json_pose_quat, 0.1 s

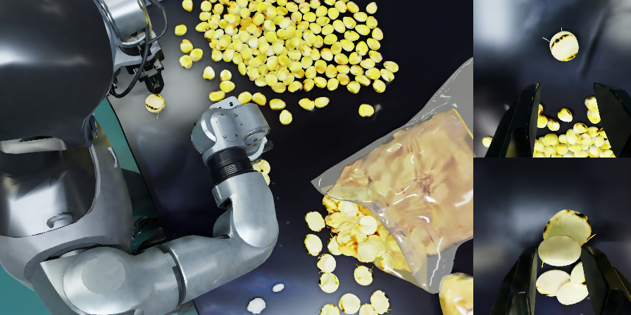R 232 22 12, 0 4 -100, 100 3 0, 33. L 130 196 96, 0 0 -100, -12 99 0, 42. Camera 134 -186 704, 12 30 -95, 92 -38 0
{"right": {"position": [0.232, 0.022, 0.012], "rotation": [0.016, -0.695, -0.719, -0.015], "gripper": 0.033}, "left": {"position": [0.130, 0.196, 0.096], "rotation": [0.002, 0.060, -0.998, 0.002], "gripper": 0.042}}

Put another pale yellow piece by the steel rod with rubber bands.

{"right": {"position": [0.230, 0.019, 0.021], "rotation": [0.013, -0.689, -0.724, -0.012], "gripper": 0.026}}
